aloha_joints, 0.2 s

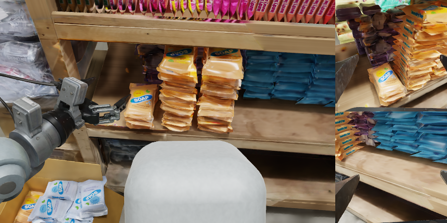R joints -124 54 120 120 66 -35 -56, 303 -440 114, 88 40 -26, 41 -91 -2, 101. L joints 145 -9 -160 -142 -135 39 -22, 381 147 262, 82 -53 -21, -55 -84 0, 99. Camera -140 33 800, 64 -1 -77, -2 -100 0
[2.532, -0.154, -2.801, -2.473, -2.351, 0.689, -0.391, 0.98, -2.168, 0.934, 2.092, 2.102, 1.159, -0.610, -0.984, 1.00]

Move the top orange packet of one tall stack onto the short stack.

[2.507, 0.025, -2.827, -2.464, -2.448, 0.679, -0.588, 0.89, -2.168, 0.934, 2.092, 2.102, 1.159, -0.610, -0.984, 1.00]
